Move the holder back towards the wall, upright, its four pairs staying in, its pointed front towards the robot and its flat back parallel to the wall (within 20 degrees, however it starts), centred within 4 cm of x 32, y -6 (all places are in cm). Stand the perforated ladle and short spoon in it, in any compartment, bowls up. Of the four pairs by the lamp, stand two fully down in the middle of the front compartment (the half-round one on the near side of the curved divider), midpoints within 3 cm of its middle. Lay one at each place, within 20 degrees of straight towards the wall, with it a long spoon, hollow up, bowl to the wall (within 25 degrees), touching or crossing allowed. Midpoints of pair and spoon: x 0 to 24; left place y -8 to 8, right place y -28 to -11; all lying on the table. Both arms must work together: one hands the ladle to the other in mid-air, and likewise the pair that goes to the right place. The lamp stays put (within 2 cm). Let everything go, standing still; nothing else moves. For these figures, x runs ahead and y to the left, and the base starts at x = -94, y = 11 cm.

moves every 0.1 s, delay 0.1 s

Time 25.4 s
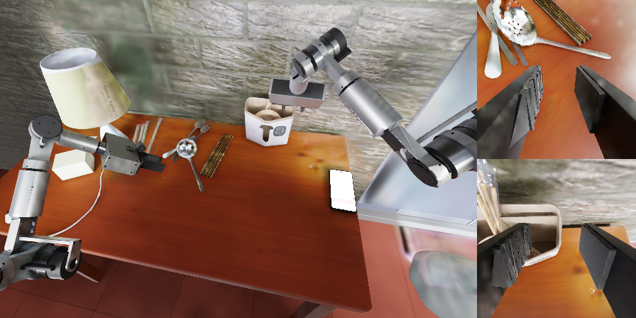C548 R542613407516576563597501475049e577572308 L432643379570562534552487416033e386622289 E506548

L491508541514491494500e513505494
L489510534512492497500e510504495
L489509526509493498500e508503495
L490508517506494499500e507502496
L494504510504496500500e504502497
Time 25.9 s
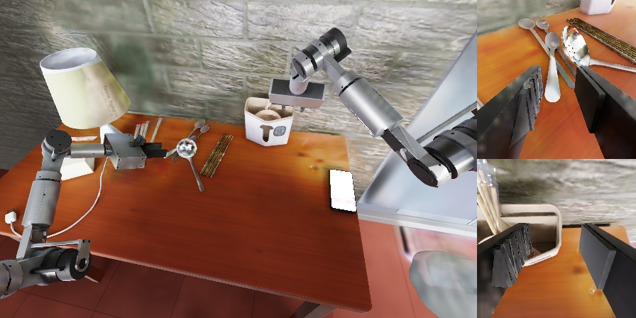C548 R542613407516576563597501475049e577572308 L427647394567551554563499422033e390624286 E506548

L499502503e501500499
hold
hold
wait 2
R496498495499501502500e500499500
R485493483496505510500e499498500
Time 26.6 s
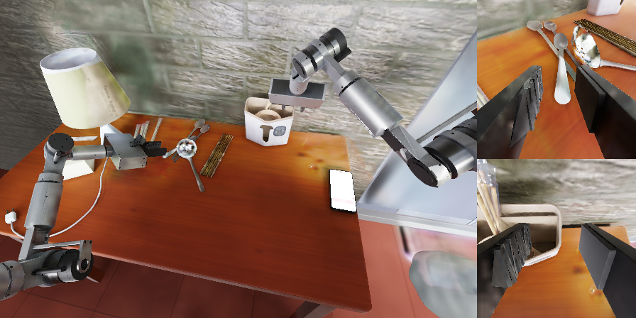C548 R541613404514578561596504473049e577571308 L427647395567550555563500423033e391624286 E506548

R472486469493510518500e497497500
R463479457491513522500e496495501
R461474449488513523500e496494501
R463472444487511521500e495495501
R470473446488509517500e496496500
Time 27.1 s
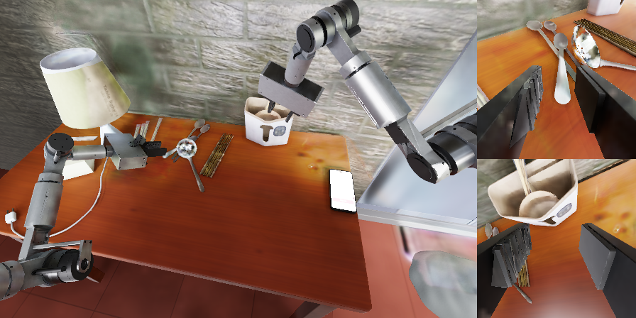C548 R523601378492591542579531447049e575569309 L427647395567550555563500423033e391624286 E506548

R480478457490506512500e497496501
R489487474494504506500e498497501
R496495491498501502500e499499500
hold
hold
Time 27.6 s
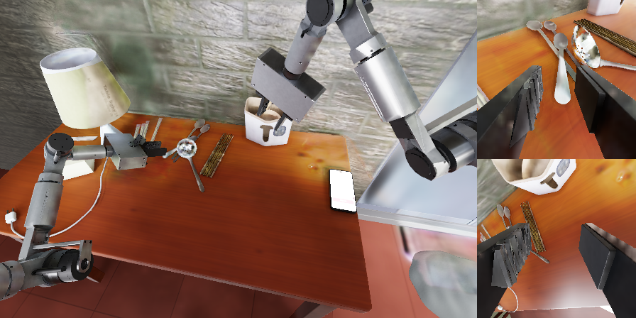C548 R518596369486592536573534441049e574568309 L427647395567550555563500423033e391624286 E506548

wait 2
L502506501500501500500e500499501
L507519502500503500500e501499503
L507521501e502499503
L503510500e501500501
hold
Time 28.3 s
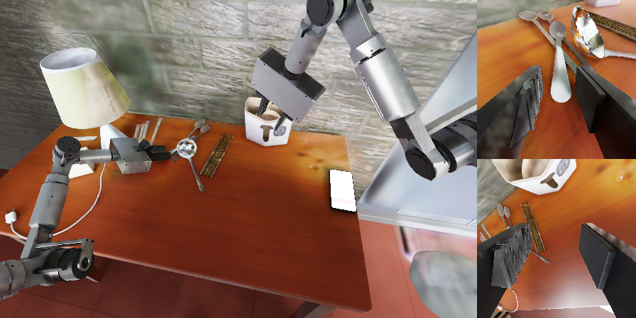C548 R518596369486592536573534441049e574568309 L429653395569550553561500421033e392624286 E506548

hold
hold
hold
L500501500500500500468
L500501500500500500467
L500500500500500500481
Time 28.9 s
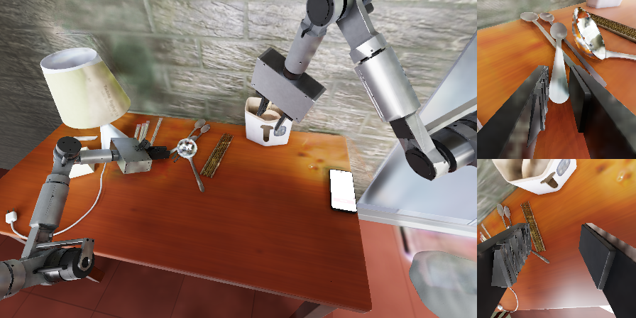C548 R518596369486592536573534441049e574568309 L429653396569550553562500421020e392624286 E506548

L500500500500500500481
L500500500500500500481
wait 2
L500494500
L500488500
L500486500
L500486500
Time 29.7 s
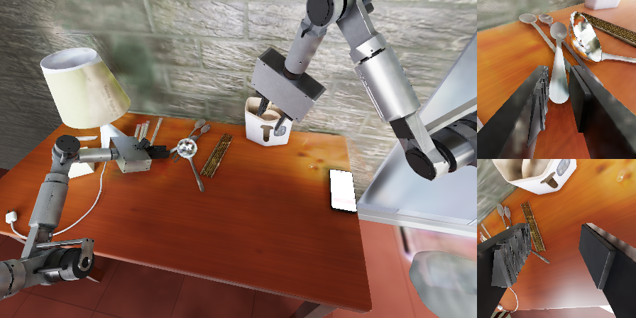C548 R518596369486592536573534441049e574568309 L430650395569550553561499421020e392624286 E506548

L500490500
L500496501
hold
hold
hold
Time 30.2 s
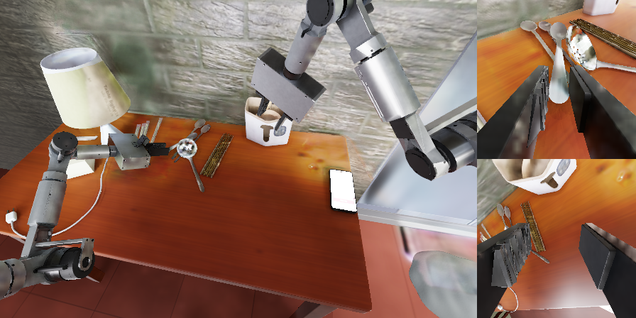C548 R518596369486592536573534441049e574568309 L430648395568550553561500421020e392625284 E506548

hold
L499499500501499502490e500501498
L499496501503495507490e501504489
L503487501507491510490e504507478
L509474497512490510490e506509470
L515461494515491506490e507508469
L518457490514494502490e506506473
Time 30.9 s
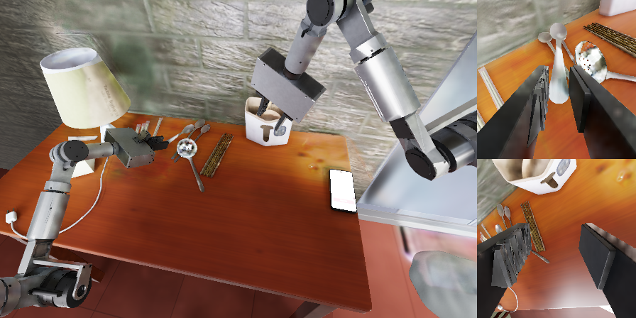C548 R518596369486592536573534441049e574568309 L432636396552547571572522434020e393627278 E506548

L513469491509497500490e504503482
L506488496504499500490e501501492
L501498499
hold
hold
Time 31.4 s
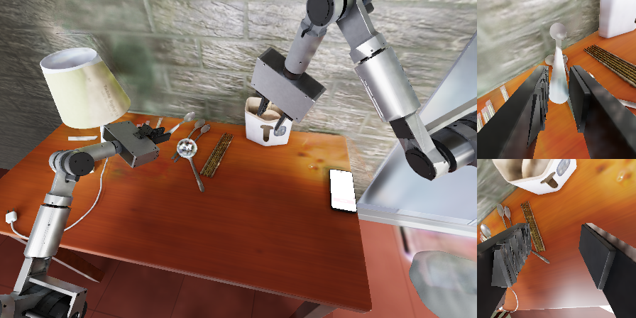C548 R518596369486592536573534441049e574568309 L435628393550542576573527437020e395628272 E506548

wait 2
L503499499e501500499
L510501496499500501490e502500500
L520502493498501503490e502499501
L529502490497501504490e502499502
L535501487497501504490e503499503
L540499483498502505490e504499502
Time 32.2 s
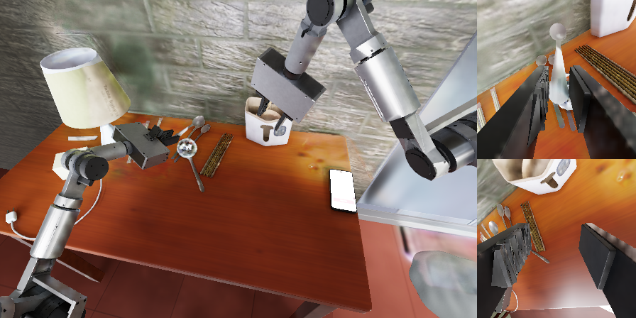C548 R518596369486592536573534441049e574568309 L447629389548547574572528436020e396627272 E506548

L544497480499501505490e505499502
L547493477501500504490e506499501
L548489473503500503490e506499501
L548485470504500502490e507499501
L548482468505500500490e508499501
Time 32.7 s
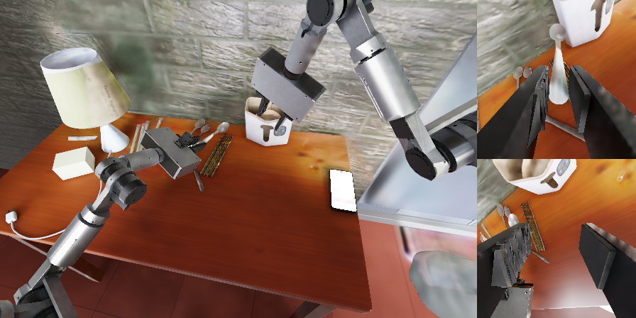C548 R518596369486592536573534441049e574568309 L471625376544549576570534437020e399627273 E506548

L546479466506501498490e507499500
L542478465507501497490e507499500
L537478465506501495490e507499499
L532479467505501495490e506499499
L526482471505501495490e505499499
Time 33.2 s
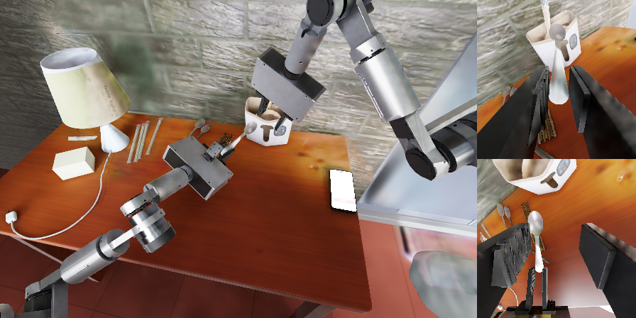C548 R518596369486592536573534441049e575568309 L494612356548535580573535441020e403626273 E506548

L519486478504502496490e503500498
L510492487502501498490e502500499
L503497495e501500500
hold
hold
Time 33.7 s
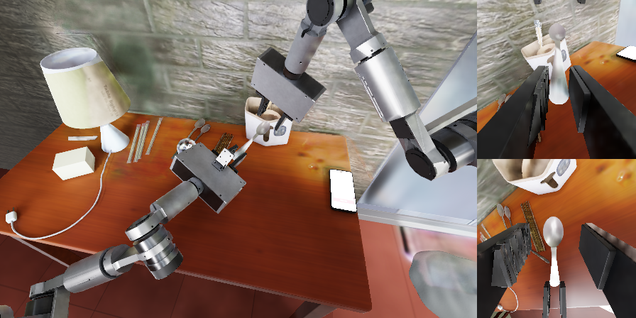C548 R518596369486592536573534441049e574569308 L497609351550532581574534441020e404626273 E506548

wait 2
R496510503e498504498
R489530508500499500500e496511495
R489534508e496513494
R495517502e498506497
R499504499
